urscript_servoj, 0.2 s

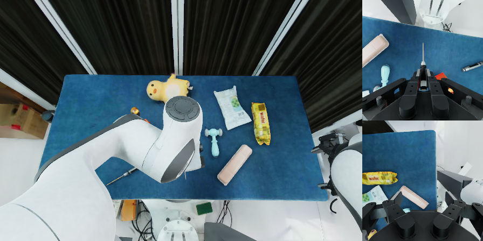R joints -9 -41 -12 -153 -9 112 31, 305 -374 301, -2 -1 -100, -100 1 2, 85. L joints -17 -9 -18 -148 -10 136 94, 338 -2 165, -9 -3 -100, -24 97 -1, 10. Camera 197 5 833, 39 1 -92, 6 -100 2
servoj([-0.1559, -0.7119, -0.2015, -2.6750, -0.1544, 1.9492, 0.5453]) # right
rq_move(0) # right
servoj([-0.3001, -0.1509, -0.3188, -2.5795, -0.1769, 2.3739, 1.6349]) # left
rq_move(224) # left

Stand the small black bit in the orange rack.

servoj([-0.2391, -0.2500, -0.3463, -2.6412, -0.0379, 2.4442, 1.3603]) # left
rq_move(255) # left
